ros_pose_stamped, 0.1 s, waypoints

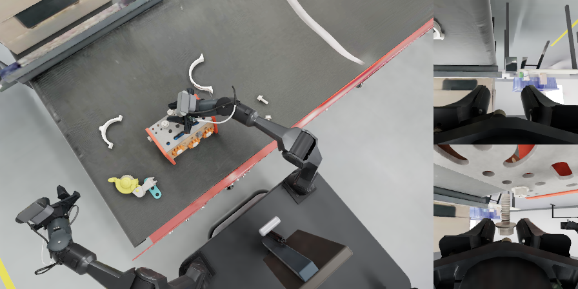R 506 -29 222, 62 64 -45, -73 68 -2, 29. L 528 459 210, 87 1 -49, -1 100 0, 38. Camera 165 47 1021, 18 -15 -97, -64 -77 1
right_pose: {position: {x: 0.5056, y: -0.0294, z: 0.2220}, orientation: {x: -0.344, y: 0.778, z: 0.199, w: 0.487}}
right_gripper: {position: 0.0286}
left_pose: {position: {x: 0.5276, y: 0.4594, z: 0.2100}, orientation: {x: -0.003, y: 0.863, z: 0.002, w: 0.505}}
left_gripper: {position: 0.0382}

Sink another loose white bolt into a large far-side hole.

right_pose: {position: {x: 0.5097, y: -0.0239, z: 0.2348}, orientation: {x: -0.323, y: 0.767, z: 0.209, w: 0.514}}
right_gripper: {position: 0.0000}
left_pose: {position: {x: 0.5279, y: 0.4586, z: 0.2101}, orientation: {x: -0.004, y: 0.863, z: 0.000, w: 0.505}}
left_gripper: {position: 0.0394}
